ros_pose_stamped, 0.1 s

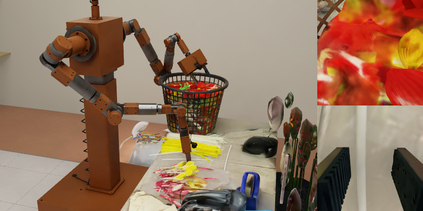R 506 -21 14, 17 5 -98, 31 -95 0, 31. L 469 388 327, 57 -2 -82, -52 -78 -35, 88. Camera 939 -1680 927, -32 88 -34, 94 34 0
right_pose: {position: {x: 0.5056, y: -0.0208, z: 0.0139}, orientation: {x: -0.984, y: -0.157, z: -0.088, w: 0.012}}
right_gripper: {position: 0.0312}
left_pose: {position: {x: 0.4688, y: 0.3875, z: 0.3274}, orientation: {x: -0.900, y: 0.318, z: -0.285, w: 0.092}}
left_gripper: {position: 0.0880}

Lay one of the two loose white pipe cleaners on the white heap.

right_pose: {position: {x: 0.5052, y: -0.0201, z: 0.0128}, orientation: {x: -0.984, y: -0.156, z: -0.089, w: 0.012}}
right_gripper: {position: 0.0000}
left_pose: {position: {x: 0.4689, y: 0.3874, z: 0.3275}, orientation: {x: -0.899, y: 0.318, z: -0.285, w: 0.092}}
